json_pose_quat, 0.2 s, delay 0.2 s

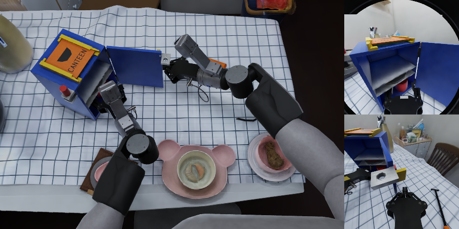R 582 91 93, 45 77 -44, 86 -50 0, 0. L 510 276 68, 80 50 -33, 53 -85 -1, 68. Camera 116 73 856, 37 -1 -93, -1 -100 0
{"right": {"position": [0.582, 0.091, 0.093], "rotation": [0.262, -0.737, -0.424, -0.457], "gripper": 0.000}, "left": {"position": [0.510, 0.276, 0.068], "rotation": [0.162, -0.785, -0.220, -0.556], "gripper": 0.068}}

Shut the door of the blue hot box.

{"right": {"rotation": [0.262, -0.737, -0.423, -0.457]}, "left": {"position": [0.489, 0.249, 0.070], "rotation": [0.161, -0.787, -0.217, -0.555], "gripper": 0.070}}
